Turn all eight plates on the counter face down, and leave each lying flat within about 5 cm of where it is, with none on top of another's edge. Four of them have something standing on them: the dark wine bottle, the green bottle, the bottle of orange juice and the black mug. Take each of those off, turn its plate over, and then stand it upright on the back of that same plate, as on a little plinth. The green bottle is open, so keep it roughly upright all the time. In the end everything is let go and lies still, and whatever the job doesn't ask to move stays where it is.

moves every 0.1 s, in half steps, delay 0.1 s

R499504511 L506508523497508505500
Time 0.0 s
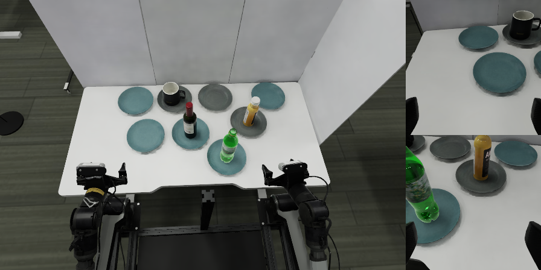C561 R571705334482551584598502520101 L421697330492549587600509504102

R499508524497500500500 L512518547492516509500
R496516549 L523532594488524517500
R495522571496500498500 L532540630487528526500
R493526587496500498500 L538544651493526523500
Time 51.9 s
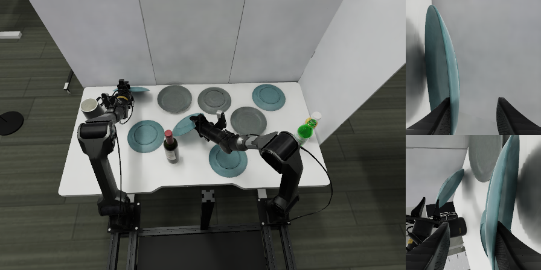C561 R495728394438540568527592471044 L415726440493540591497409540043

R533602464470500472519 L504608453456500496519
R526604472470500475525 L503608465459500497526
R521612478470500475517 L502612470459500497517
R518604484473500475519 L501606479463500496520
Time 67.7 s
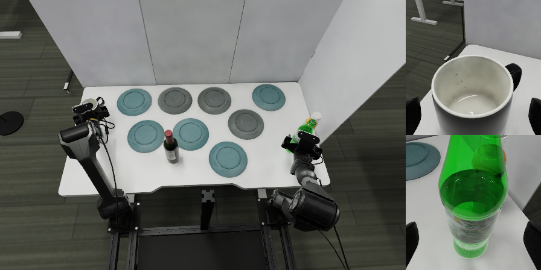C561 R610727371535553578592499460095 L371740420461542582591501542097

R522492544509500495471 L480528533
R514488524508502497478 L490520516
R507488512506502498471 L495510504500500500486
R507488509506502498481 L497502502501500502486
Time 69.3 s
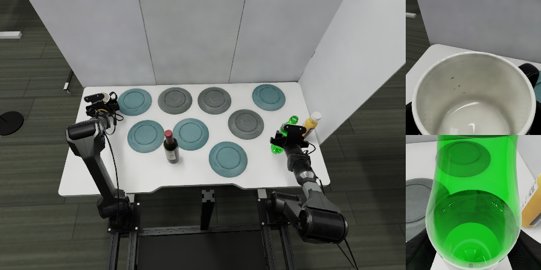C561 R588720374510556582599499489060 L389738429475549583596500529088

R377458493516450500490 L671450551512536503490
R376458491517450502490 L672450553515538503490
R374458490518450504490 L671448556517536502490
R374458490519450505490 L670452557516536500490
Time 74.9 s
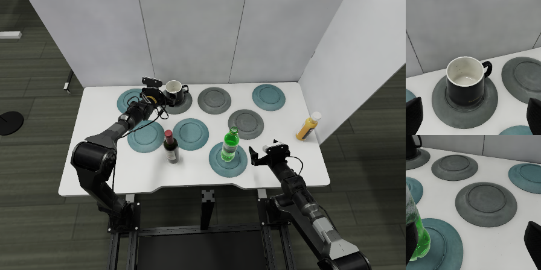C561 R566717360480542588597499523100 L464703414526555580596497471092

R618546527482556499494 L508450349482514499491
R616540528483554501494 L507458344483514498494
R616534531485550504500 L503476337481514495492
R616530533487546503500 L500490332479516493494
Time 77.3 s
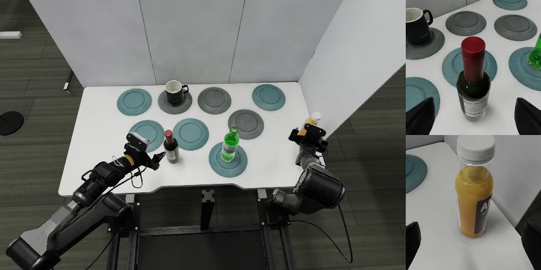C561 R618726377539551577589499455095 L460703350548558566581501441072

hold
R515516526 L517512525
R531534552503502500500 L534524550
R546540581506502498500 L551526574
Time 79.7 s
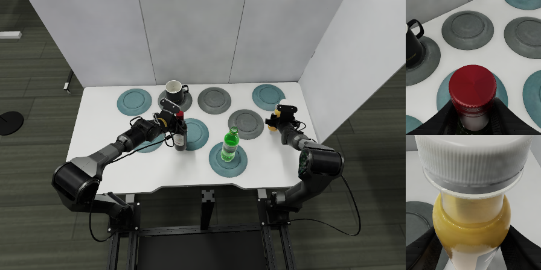C561 R588728404506557582600499493052 L482707384541569560582501443029

R348454562516460500490 L554418590525498483490
R377456554517468502490 L541420572524498486490
R404456546517476502490 L533420558523498484490
R445454536517488502490 L522420541522498485490
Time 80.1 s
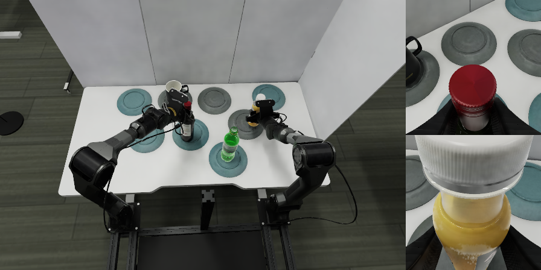C561 R565729410488557581599499515052 L489707395541568561582501443029

R471452528517494502490 L516420530523500487490
R487452526518498504490 L512422521522500485490
R493452523517500505490 L511422520522500485490
R493452523517500505490 L509422518522500485490
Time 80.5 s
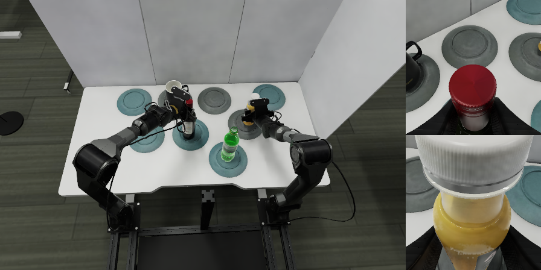C561 R561729411485557581598499519052 L490707397541568561582501443029

R494450525518500504490 L509422518522500485490
R495456519515500503490 L508428517520500487490
R496466514512500503490 L506440513517500489490
R496476508508500501490 L505460509512500493490
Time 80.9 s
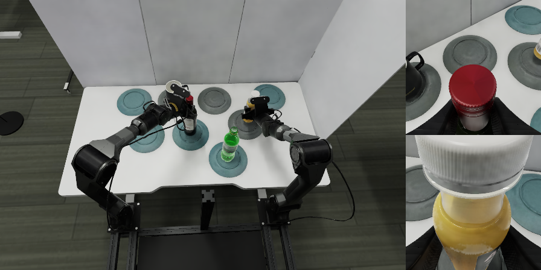C561 R560726413485554583598499518052 L491702399544563564582501443029

R498484504 L502482503505500496490
R498492501
R502496499 L499506498
L499506498
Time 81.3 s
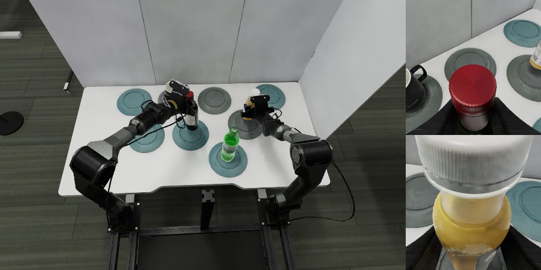C561 R560723414484551585598499519052 L492698400545559567582501443029

L499504498
L499504498
L499504498
L499504498
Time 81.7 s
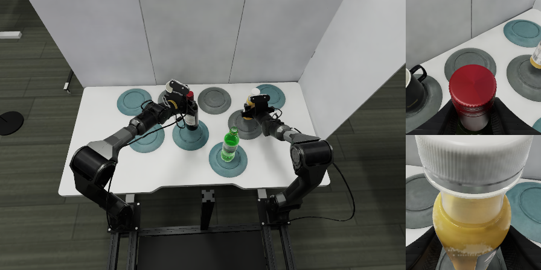C561 R560723414485551585598499518052 L492698400545559567582501443029

R500522500 L497522492
R499540498 L494542489
R499550498 L495548491
R501558494 L498542497
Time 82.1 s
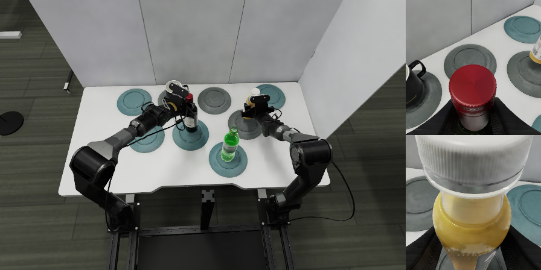C561 R560724415485549586598499518052 L491701398545560566582501443029

R501550494494498499490 L501528502
R499542496 L504522505
R500532497496500501509 L504518505503498500509
R502526496 L502516503
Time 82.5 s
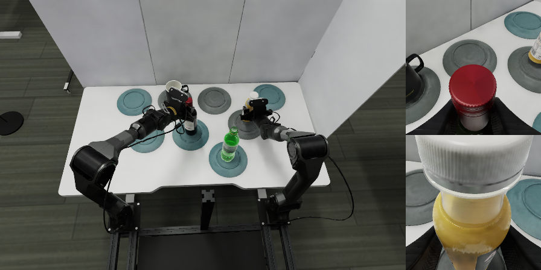C561 R559729415484549586598498519052 L490705398545559566583500444029

R502522493494500499519 L501512502500500500519
R503520490494500499519 L500512500498500501519
R506520475493500501531 L489526480494502505533
R509526457489500499522 L477554462483500511524
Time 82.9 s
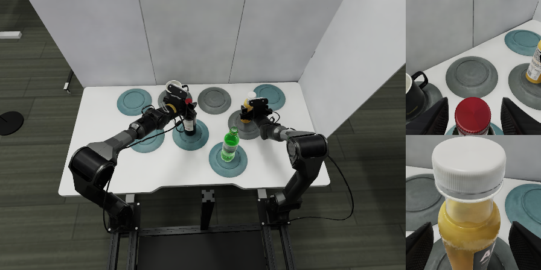C561 R559727416484546587598498519076 L491698400547551572583501444052

R513524423486500498510 L459546435484500512512
R516522398483500498500 L446532415484500512500
R519500385482500499500 L440510405483502514500
R519482385480500498500 L440494402480502513500
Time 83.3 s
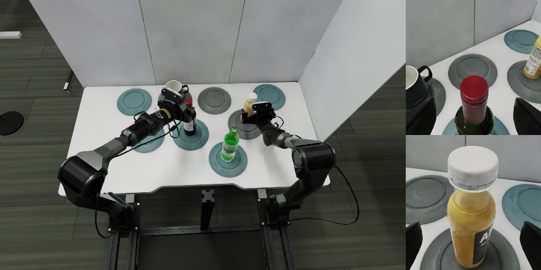C561 R561722406484544589598498519092 L486695392547551572584501445069

R516486404479500496500 L451496419480502513500
R514498420479500496500 L462506433482502512500
R509524447479500496500 L478530456482502512500
R504542463478498497500 L489544473482504512500
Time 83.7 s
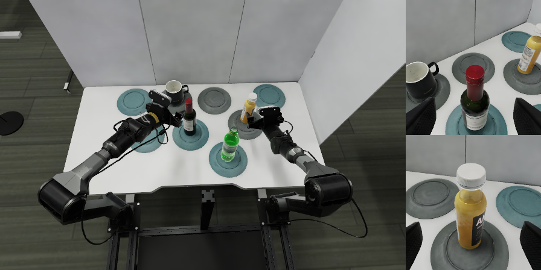C561 R563711395484542589598498518092 L478685382547550572584501445069

R503552475478498497500 L495554481483504514500
R503554478479500499500 L498554484483502514500
R504552479480500498500 L496554485483502511500
R505552481480500498500 L494552487483502511500
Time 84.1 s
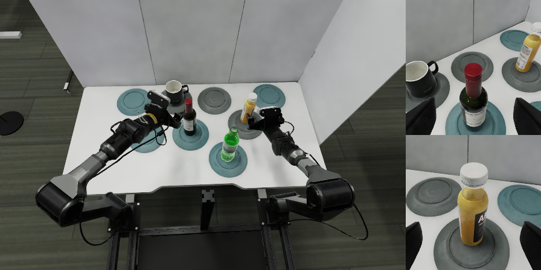C561 R563711393483544588598499520092 L478685381547552572583501444069

R503544485483500498500 L497548490486502511500
R503530490489502499500 L498536494489500509500
R502520496493502498500 L499524498494500505500
R502510499 L500512500
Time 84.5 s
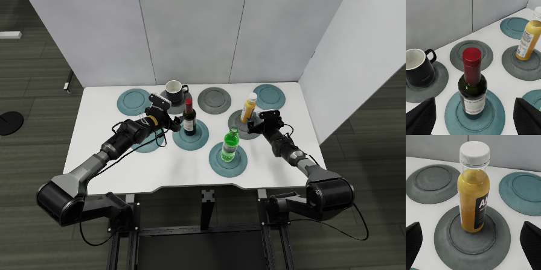C561 R563716391484549585598499519092 L477690379545557568583501444069

R500506500 L500504500
hold
hold
hold
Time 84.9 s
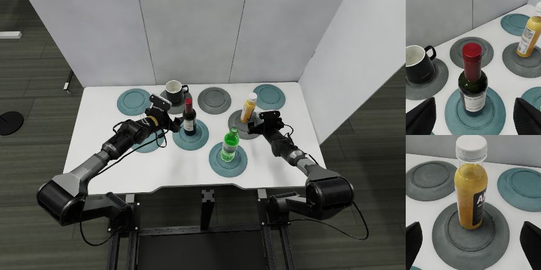C561 R564717391485551585598499518092 L477691379545558568583501444069

hold
hold
hold
hold
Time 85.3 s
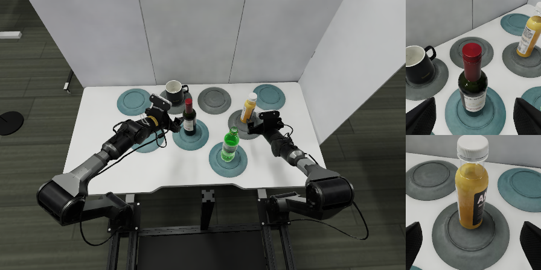C561 R564717390484551585598499519092 L477691379545558568583501444069

hold
hold
hold
hold
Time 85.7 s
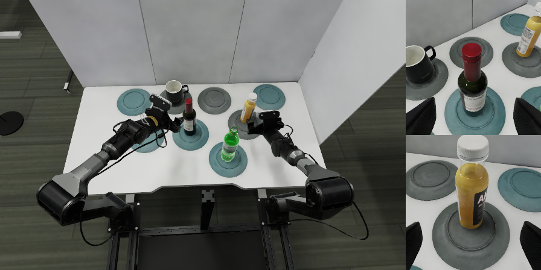C561 R564717390484551585598499519092 L477691379545558568583501444069

hold
hold
hold
hold
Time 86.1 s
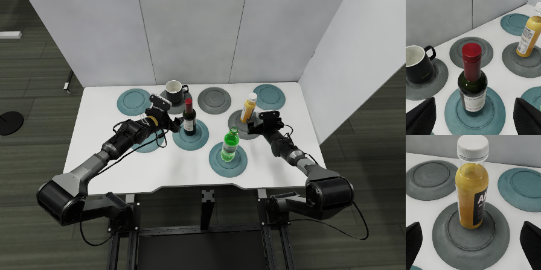C561 R564717390484551585598499519092 L477691379545558567583501444069

hold
hold
hold
hold
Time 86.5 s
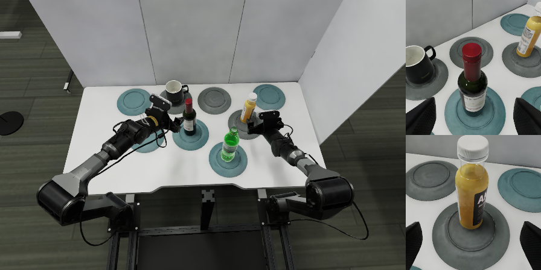C561 R564717391484551585598499519092 L477691379545558567583501444069

done
